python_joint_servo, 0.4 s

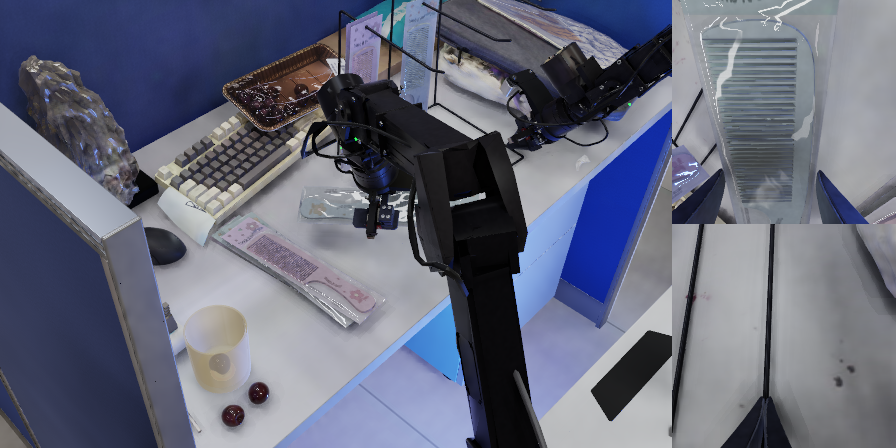R joints 4 103 49 5 -4 13, 420 -257 12, 61 10 -78, -5 -98 -17, 4. L joints -23 118 101 -55 17 119, 410 76 93, 11 -41 -91, -56 73 -40, 60. Camera -135 694 843, 52 -49 -70, -69 -73 0
right.servo_j([0.065, 1.792, 0.848, 0.093, -0.067, 0.221])
right.gripper.move(0.004)
left.servo_j([-0.399, 2.063, 1.756, -0.952, 0.291, 2.083])
left.gripper.move(0.060)

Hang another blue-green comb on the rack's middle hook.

right.gripper.move(0.000)
left.servo_j([-0.415, 1.864, 1.471, -0.611, 0.385, 1.728])
left.gripper.move(0.047)
